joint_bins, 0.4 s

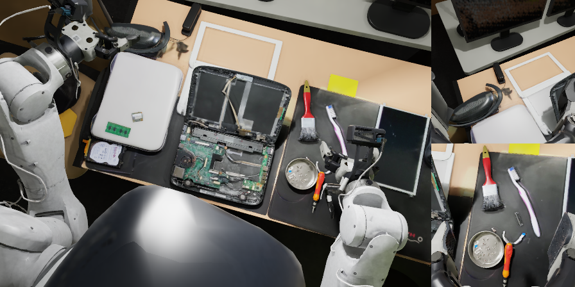R joints -87 -71 93 -125 -64 -5 71, 445 -232 196, 71 25 -66, 29 -96 -5, 106. L joints 83 -86 -123 -127 51 -33 -63, 458 338 356, 93 -27 -25, -28 -96 1, 120. Camera 190 -8 1045, 16 7 -99, 41 -91 0

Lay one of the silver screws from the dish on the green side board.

146 162 114 145 170 109 153 178 128 128 128 128 128 128 128 255
